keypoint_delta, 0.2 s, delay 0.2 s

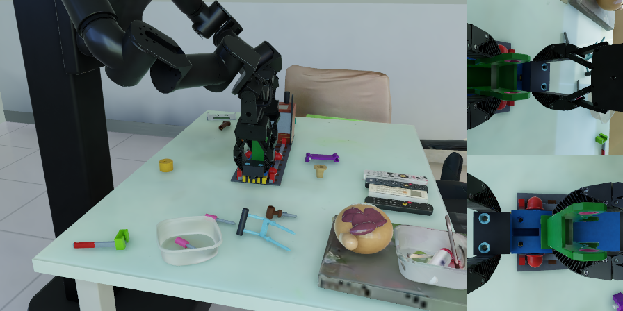R 56 487 1133, 5 97 24, 97 1 -23, 56. L 76 466 1229, -16 71 -69, -98 -1 22, 42. Camera 556, 0 37 93, 100 0 0

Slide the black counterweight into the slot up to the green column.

R500500509539500490460500509 L500500500541500491459499509
